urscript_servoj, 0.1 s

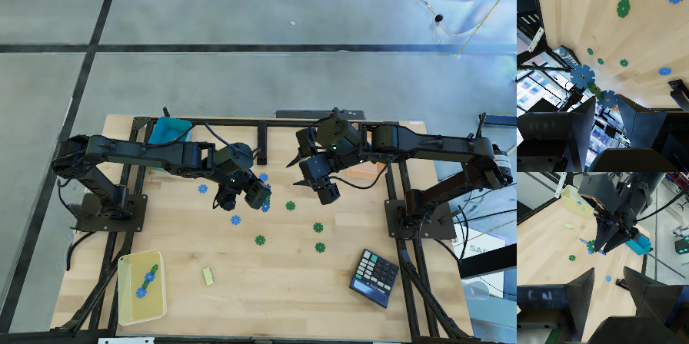R joints -5 79 76 -41 -4 -36, 34 -71 286, 1 71 -70, 85 37 38, 42. L joints 4 91 74 -27 1 139, 15 7 224, 0 -70 -71, 72 49 -49, 31. Camera -305 16 1027, 42 1 -91, 2 -100 0
servoj([-0.0912, 1.3853, 1.3284, -0.7160, -0.0700, -0.6370]) # right
rq_move(120) # right
servoj([0.0661, 1.5935, 1.2888, -0.4749, 0.0259, 2.4187]) # left
rq_move(155) # left

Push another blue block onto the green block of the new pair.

servoj([-0.0883, 1.3900, 1.3247, -0.7161, -0.0660, -0.6375]) # right
rq_move(172) # left
